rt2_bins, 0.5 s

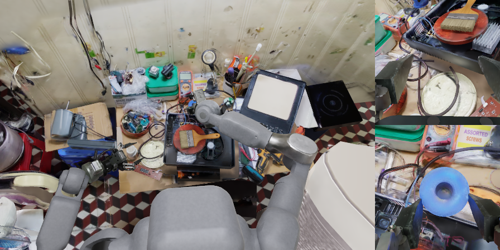R 644 -57 174, 54 11 -83, 31 -95 7, 52. L 407 200 225, 53 -74 -42, -85 -48 -23, 72. Camera 5 19 1322, 43 -3 -90, -5 -100 1

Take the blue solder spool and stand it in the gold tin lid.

0 88 150 142 115 127 197 138 155 92 132 147 132 79 60
